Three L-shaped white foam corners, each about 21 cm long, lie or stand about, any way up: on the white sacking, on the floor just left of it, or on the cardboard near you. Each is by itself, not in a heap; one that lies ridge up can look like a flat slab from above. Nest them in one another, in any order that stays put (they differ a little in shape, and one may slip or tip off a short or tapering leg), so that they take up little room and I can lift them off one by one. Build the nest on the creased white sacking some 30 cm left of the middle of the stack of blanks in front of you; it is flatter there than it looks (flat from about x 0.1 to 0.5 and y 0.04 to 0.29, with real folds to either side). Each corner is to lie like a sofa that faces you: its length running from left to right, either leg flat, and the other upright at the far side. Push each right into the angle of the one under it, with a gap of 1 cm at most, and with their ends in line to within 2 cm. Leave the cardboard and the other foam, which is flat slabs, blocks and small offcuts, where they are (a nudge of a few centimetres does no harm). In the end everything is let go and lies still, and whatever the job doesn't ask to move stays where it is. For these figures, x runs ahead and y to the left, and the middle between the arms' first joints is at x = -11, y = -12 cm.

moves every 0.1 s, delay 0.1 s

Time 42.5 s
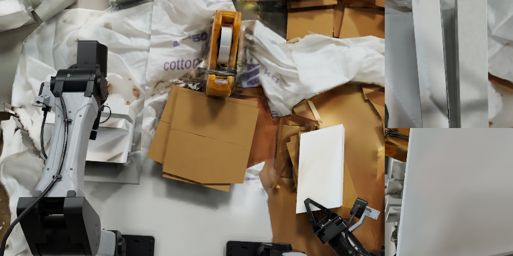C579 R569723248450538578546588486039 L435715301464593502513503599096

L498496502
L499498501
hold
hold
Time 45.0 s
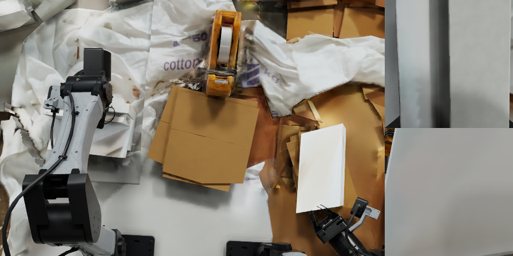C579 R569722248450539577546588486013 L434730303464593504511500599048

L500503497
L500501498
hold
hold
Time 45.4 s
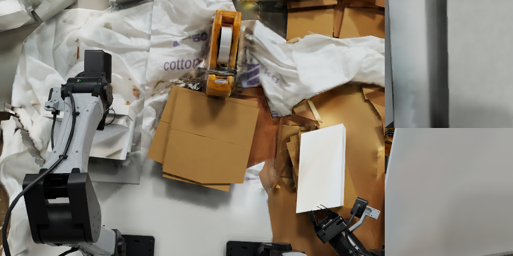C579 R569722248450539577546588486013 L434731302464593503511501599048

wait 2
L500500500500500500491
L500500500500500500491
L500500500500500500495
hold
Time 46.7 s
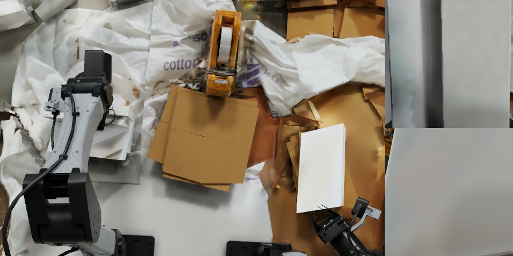C579 R569719248449537577544589486013 L434731302464593503511501599056

R509457528499503486500 L500483500
R496451545500504495500 L500469503
R483446554502505506500 L500454510505500501500
R472443556501503517500 L501445516509500500489
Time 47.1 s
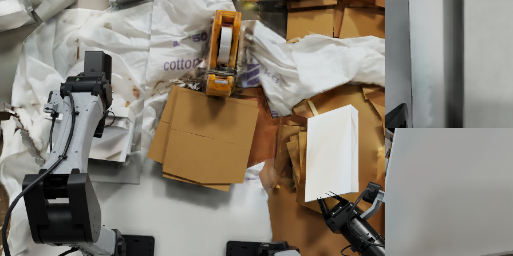C579 R570707257452546575558581488013 L434729299464593496511508599066

R467439555500502524500 L503442518511500499489
R461436550496499529500 L517443529520502490494
R456433546492496531500 L531446538527503480500
R452433541488493531500 L546443542532508472500
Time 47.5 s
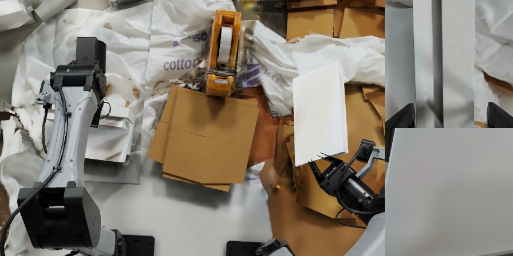C579 R559690276441538572548588493013 L436717303469595503511501599055

R450434537484492530500 L555439546536511467500
R449435533480492528500 L559431542537516465500
R451438532477493526500 L562424536536519466500
R457443534475497524500 L561417527535523468500
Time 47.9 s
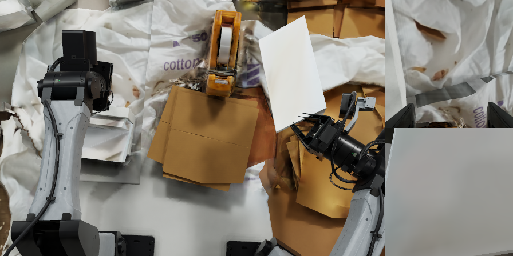C579 R544669291425528560529595492013 L450703316500594535513465593055

R462449535473500522500 L560411520535525470500
R466454531472502520500 L558406509534527473500
R470459530474504517500 L556402501534528475500
R475466525478505514500 L551403491533529478500
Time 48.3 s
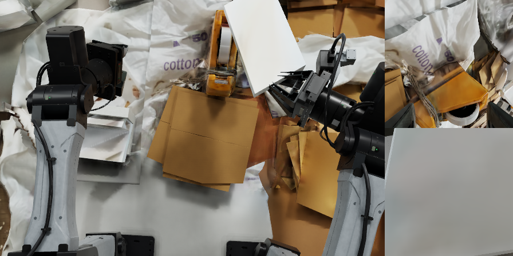C579 R530650304417522550512597477013 L466683323535574558514435574055

R479471521481505512500 L548405483532529481500
R489483513486505508500 L541413476529527484500
R497492508490505504500 L537418472528525487500
R502498505495504501500 L531428470525523490500
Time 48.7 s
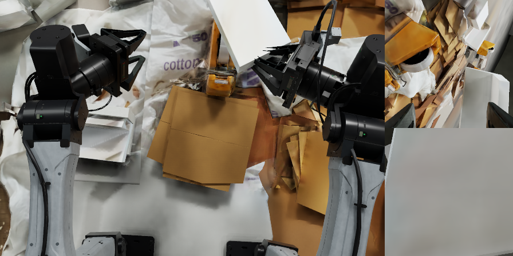C579 R523642310415520548500593462013 L478663321562548562514415551055

R502498504498503500500 L526435469522521492500
R501499503 L519450475517515495500
R501499503 L512461482513510497500
R501498503 L508468486511507499500
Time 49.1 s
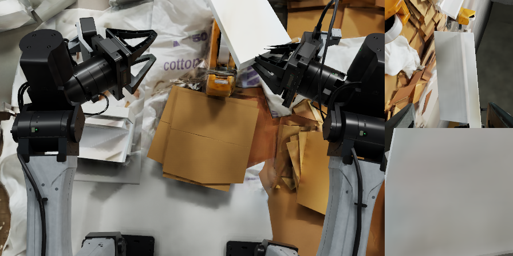C579 R524642310415520549498591459013 L484652316575534557512408538055

R501498502 L506471488510505499500
L505471489510504500500
L504472489510504500500
L503475490509503500500
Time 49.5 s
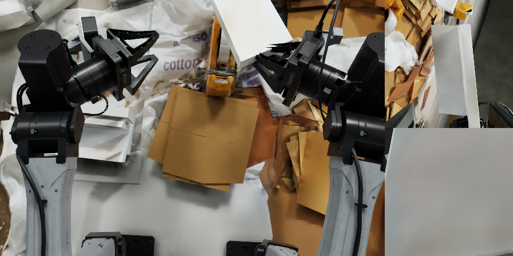C579 R524641311416521550498591459013 L485649315577531556512407535055

L502483493506502500500
L501493497
hold
L500503502
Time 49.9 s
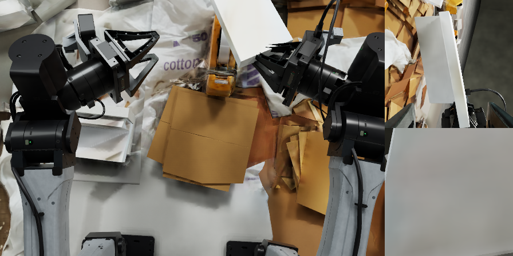C579 R524642311416521550498591459013 L485643312578527556512405528055

L499503502
L499503502
L500503502
L500503502
L500503502
L500503502
L500503502
L500503502
L500503502
L500503502
L500503502
L500503501
L500503501
L500503501
L507505510497500498500
L514507518495501497500
L523511525492501495500
L530509527492502494500
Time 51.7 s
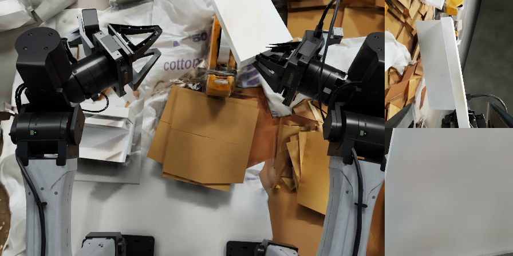C579 R524642311416521550498591459013 L487646317579527556512405530055

L535505527493501493500
L538504527493501492500
L538505525492500492500
L537507523492500493500
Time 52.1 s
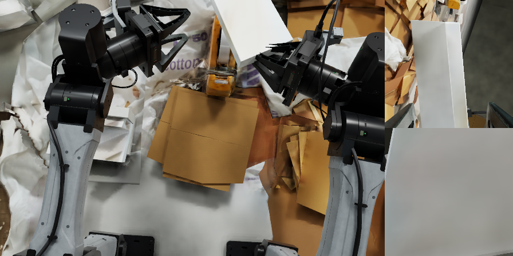C579 R524642311416521550498591459013 L500651326582526551507407536055

L533505520494499495500
L530502518497499497500
L526498516
L523497515
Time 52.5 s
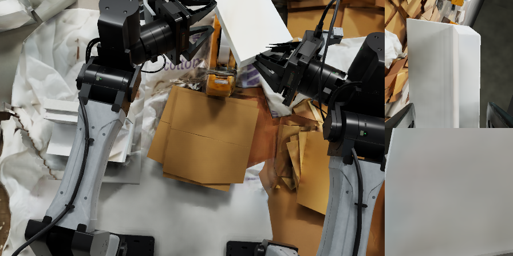C579 R524642311416521550498591459013 L511656333583527549504410542055

L519496512
L516496510
L510495506
L506493503
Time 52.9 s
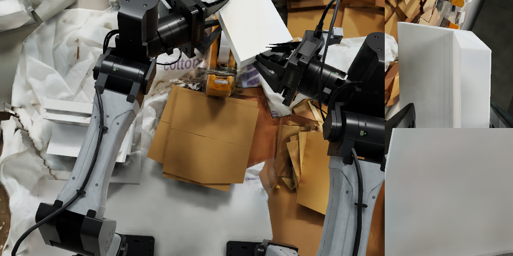C579 R524642311416521550498591459013 L516657336583527549504410543055

L504492501
L504491500
L504491500
L505491499
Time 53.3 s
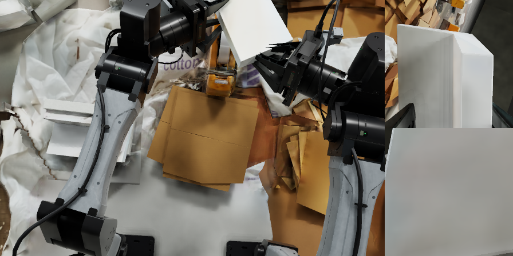C579 R524642311416521550498591459013 L517657337582527550503410543055

L504493499
L502497500
hold
hold
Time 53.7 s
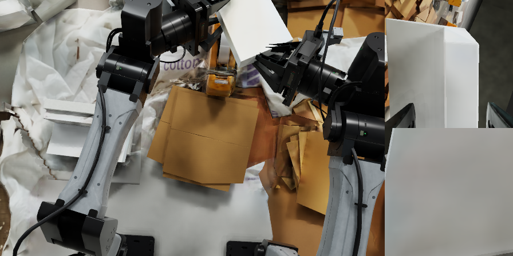C579 R524642311416521550498591459013 L518655337583526550503409542055

hold
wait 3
L500500500500500500460
L500500500500500500460
L500500500500500500476
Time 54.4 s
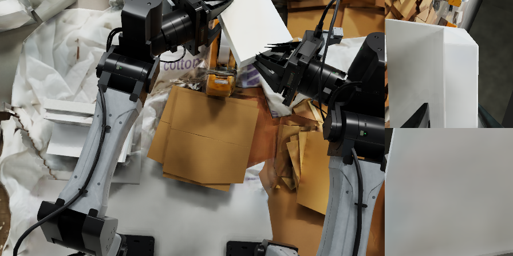C579 R524642311416521550498591459013 L518655337583525550503409542024

L500502499499500500493
L500502499
L500502499
L500502499
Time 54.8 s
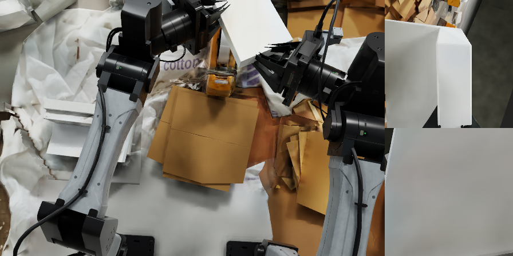C579 R524642311416521550498591459013 L518655337583525550503409542011

L500502499
R500500500500500500531 L500502499
R500500500500500500531 L500502499
R500500500500500500516 L500502499
L500502499
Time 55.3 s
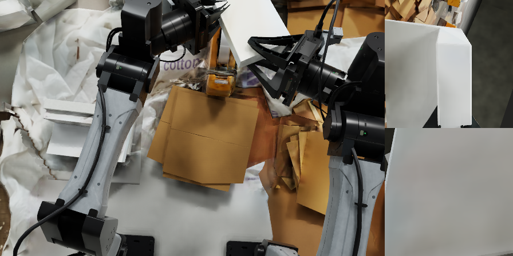C579 R524642311416521550498591459042 L518655337583525550503409542011

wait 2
R506499496
R512498493
R522495487
R530491484
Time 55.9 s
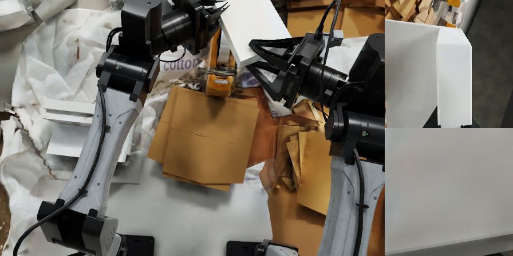C579 R525642309416522549498590457043 L518655337583525550503409542011

R534489483505500499500
R535488483507498499500
R527490488509498498500 L487508493498495506500
R520491495514497496500 L474514487496491511500
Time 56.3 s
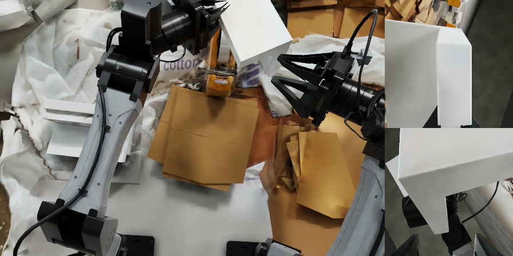C579 R536640303416523550494586450043 L518656337583527550503410543011

R513493496513497496500 L457516477496486518500
R513493495511498497500 L446506470501484522500
R510495498509499498500 L433503464503483528500
R506497500507499499500 L427508462501483532500
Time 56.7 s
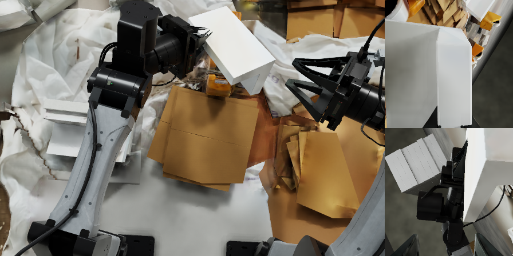C579 R540638300416522550498590456043 L507668327570550552514420558011

R503498500504499500500 L424514460499484535500
R502498499 L422517460497484537500
R503498500 L419516461495484537500
R503499500 L416514462494484537500
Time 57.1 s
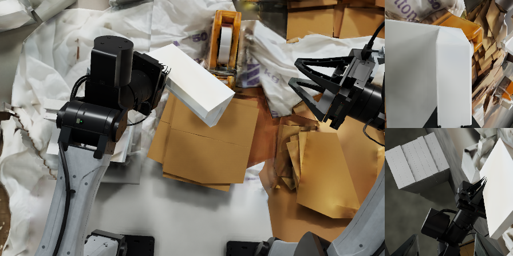C579 R541637300416521549500592461043 L485675311541574553531434568011

R502499500 L414517465491483534500
L413520465488481531500
L414523465485480527500
L416524462484479524500
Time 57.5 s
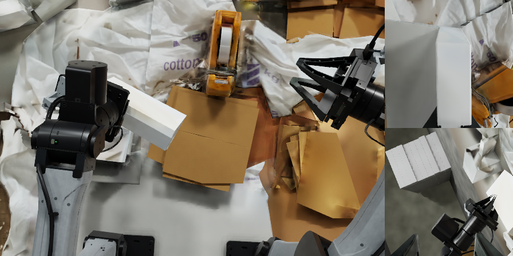C579 R541637300416520550499592461043 L460683298505590544535457583011

L422524460483479520500
L427524456483479518500
L440526464484482515500
L450530472486485513500
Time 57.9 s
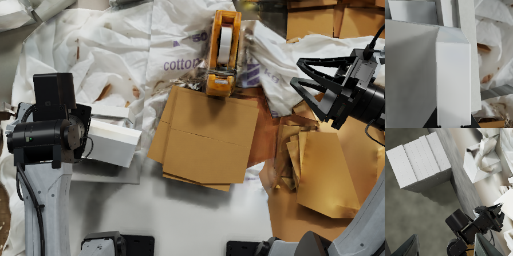C579 R541637300416520550499592461043 L436693286480595523520481596011

L468531490491491510500
L481533505495496507500
L489522507497498504500
L492511502497498503500
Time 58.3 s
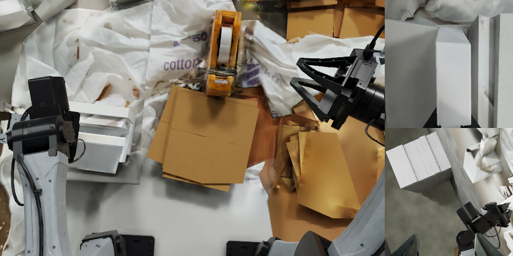C579 R541637300416520550499592461043 L428704284472595512512491599011

L493502500499499503500
L493500500500499503500
L493500500500499503500
L494500500500499503500
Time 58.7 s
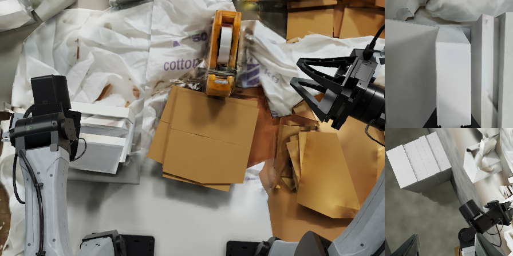C579 R541637300416520550499592461043 L428705284471595511512492599011

L494500500
L496500499
L497500499
L498501500
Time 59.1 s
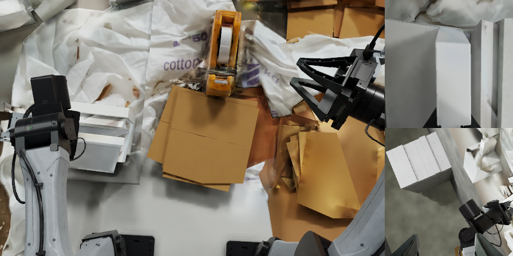C579 R541637300416520550499592461043 L427705284469595511512492599011

hold
hold
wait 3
L500509504
L499518508501500500500
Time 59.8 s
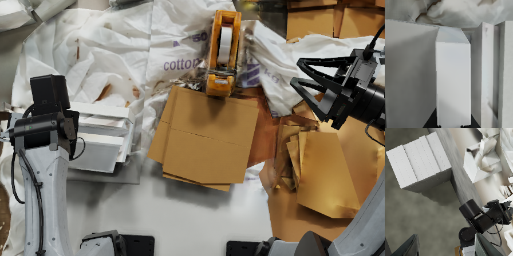C579 R541637300416520550499592461043 L426705285469594511511492599011

L500522509
L501522509500501500500
L501517510
L502515510
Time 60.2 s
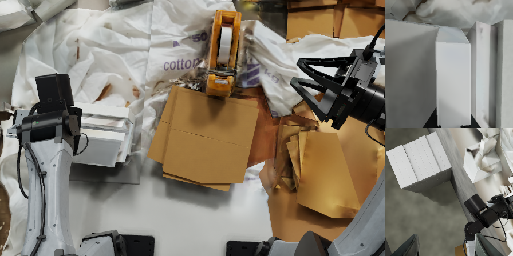C579 R541637300416520550499592461043 L425713288469594513511491599011

L503513508
L503513506
L503510503
L503507502
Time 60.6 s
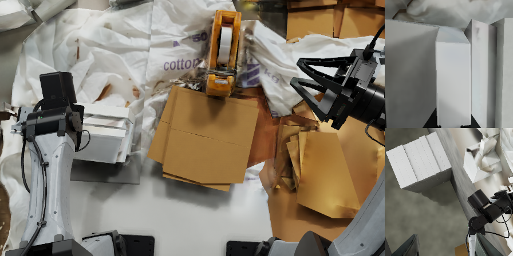C579 R541637300416520550499592461043 L425717291469594512511491599011

L503503501
L503501501
L503500501500500500528
L503500501500500500528
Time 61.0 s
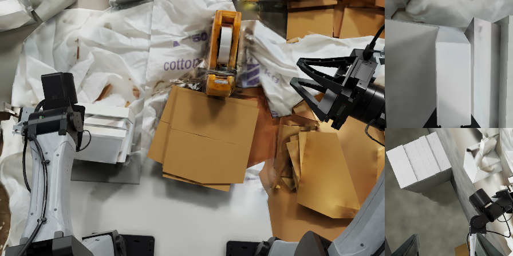C579 R541637300416520550499592461043 L425719291469594512511491599018

L503500501501500500514
L503500501
L503500501
L502499501
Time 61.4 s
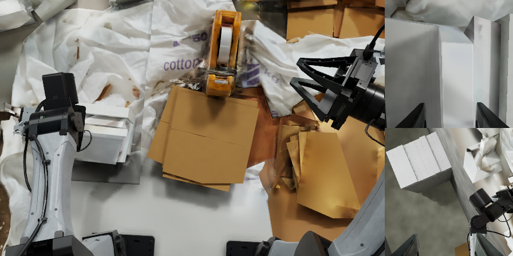C579 R541637300416520550499592461043 L425719291469594512511491599038

hold
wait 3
L502491500
L503483499
L503480505500501500526
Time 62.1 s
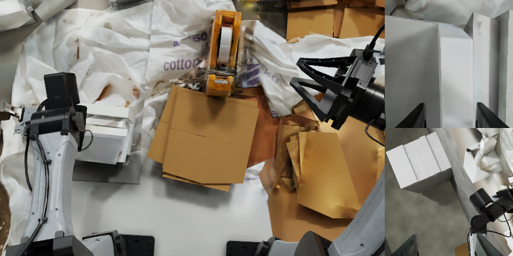C579 R541637300416520550499592461043 L426719290469594511511492599038

L501476517503501501526
L501476525503502501532
L502482525501502501520
L502485524500502501521
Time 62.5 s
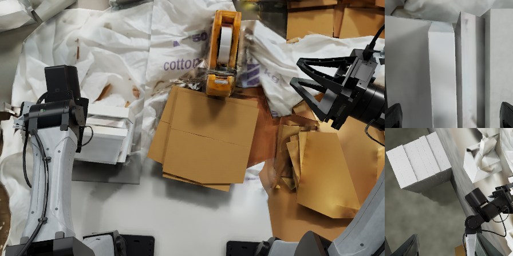C579 R541637300416520550499592461043 L428714293469594511513493599079

L502484523500502501512
L500495516501501501506
L499507510
L498517506
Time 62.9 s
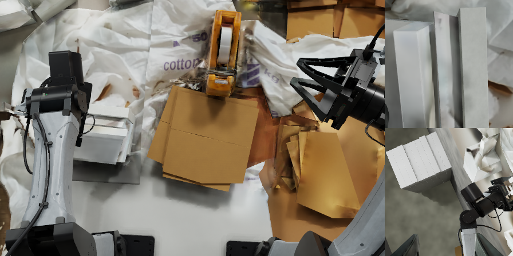C579 R541637300416520550499592461043 L429712299469594512515493599095

L499526499
L500525498
L500522500
L500515504
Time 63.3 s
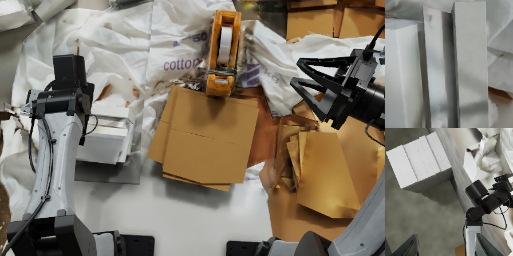C579 R541637300416520550499592461043 L429718300468594513515492598096

L500511506
L500507506
L500504508
L500500508
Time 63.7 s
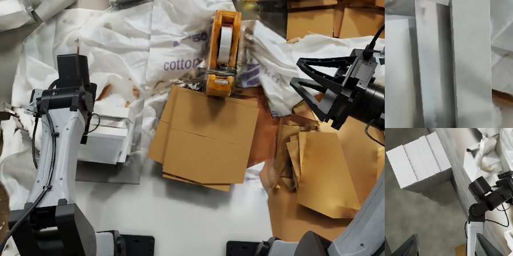C579 R541637300416520550499592461043 L429722300469594511515494599096

L499498508
L499496508
L498495508
L498495508
L498495508
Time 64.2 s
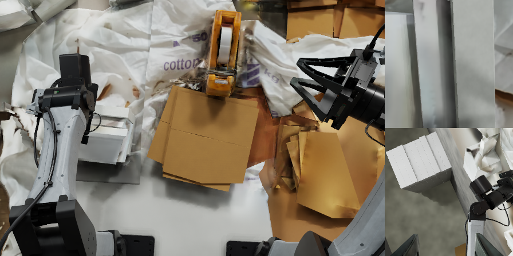C579 R541637300416520550499592461043 L429723301469594510515495599096

L499496507
L499497505
L499498503
hold
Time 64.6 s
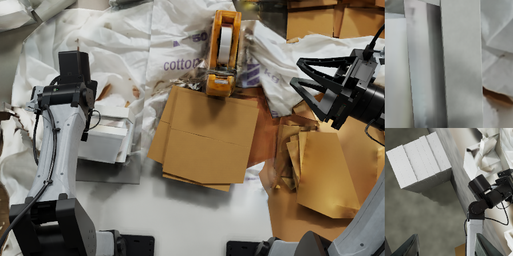C579 R541637300416520550499592461043 L429722302468594511515493599096

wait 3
L500496497501500500500
L500492495502500500500
L500482495506500501500
L500472494509500501500
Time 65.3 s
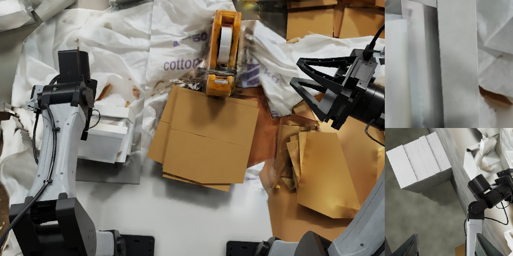C579 R541637300416520550499592461043 L429722303468594512515493599096

L499460493514500502500
L500454493516500502500
L502453492511501502500
L504455491505502502500
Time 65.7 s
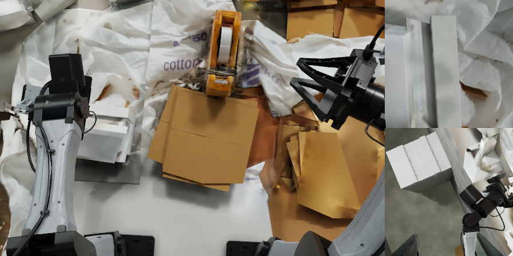C579 R541637300416520550499592461043 L429710303467591525516480597096

L514447490502509505500
L523437487504516508500
L530430478505523511500
L530427470506526513500
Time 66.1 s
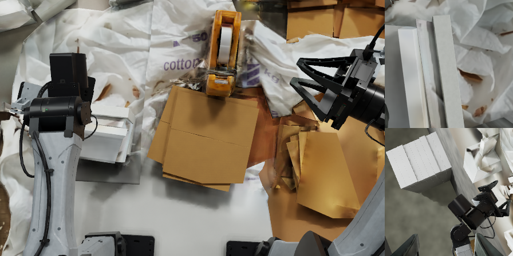C579 R541637300416520550499592461043 L435694298466590527526481595096

L525435465505526514500
L519443464505524514500
L512455466503521512500
L508463469503518511500
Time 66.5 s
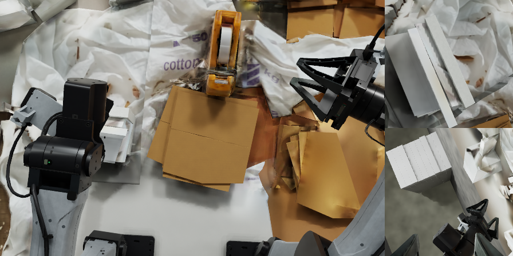C579 R541637300416520550499592461043 L444674287465584541553481583096

L503477480502512508500
L500488489501507505500
L498495495500503503500
L499498495
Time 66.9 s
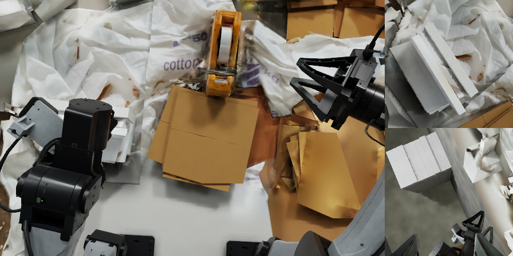C579 R541637300416520550499592461043 L445667282465581547563483576096

L499498496
L499498496
L500498496
L500498496
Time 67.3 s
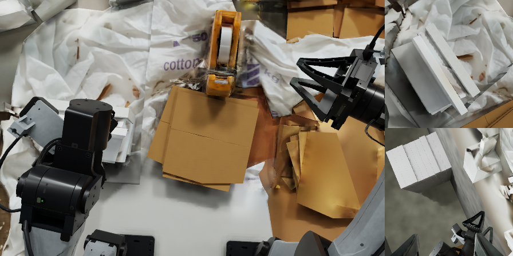C579 R541637300416520550499592461043 L445667282464581547564485575096

L500498497
hold
hold
hold
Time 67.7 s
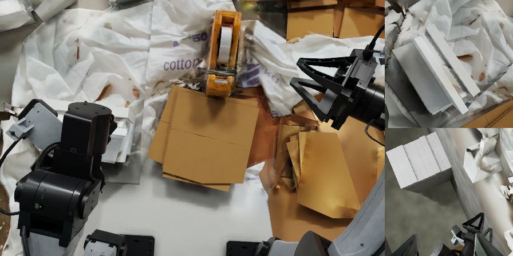C579 R541637300416520550499592461043 L445666281464580548564484575096

hold
L492511508496493495480
L484522516493486489480
L472536524489478482471
L468545528488474475480
